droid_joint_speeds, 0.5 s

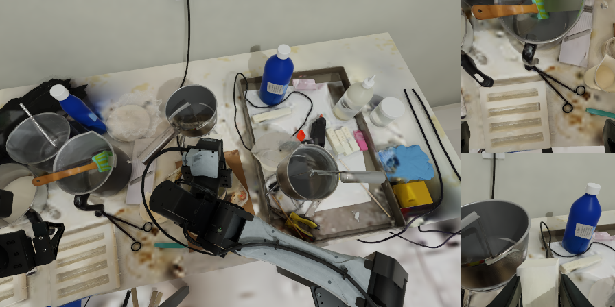R joints 55 114 96 -20 70 31, 405 -8 271, 92 -32 -20, -31 -95 9, 28. L joints 13 78 99 -84 7 12, 278 355 310, 46 -1 -89, -1 -100 1, 98. Camera 180 4 794, 35 -8 -93, -20 -98 1

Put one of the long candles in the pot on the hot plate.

[0.02, 0.00, -0.09, 0.06, 0.01, 0.03, 1.00, 0.00, 0.00, 0.00, 0.00, 0.00, 0.00, 0.00]
